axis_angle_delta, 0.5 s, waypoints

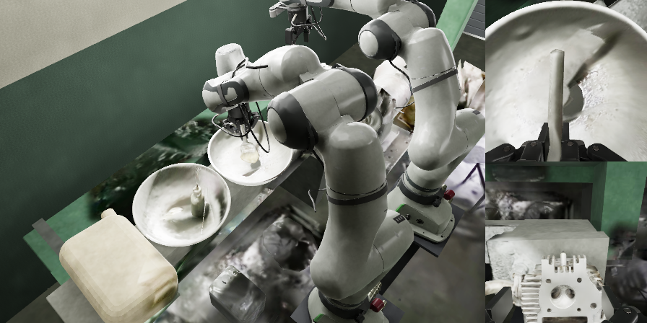R 654 -455 261, -19 -5 -98, 4 -100 4, 88. L 563 -15 146, -11 -9 -99, -56 -81 14, 15. Camera -53 671 1070, 44 -48 -76, -74 -67 0

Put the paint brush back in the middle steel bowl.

right position: 0.0 0.0 0.0; gripper: 8.8
left position: -1.0 -1.7 -10.8; rotation: 0.46 -0.88 -0.07 0.3; gripper: 0.0
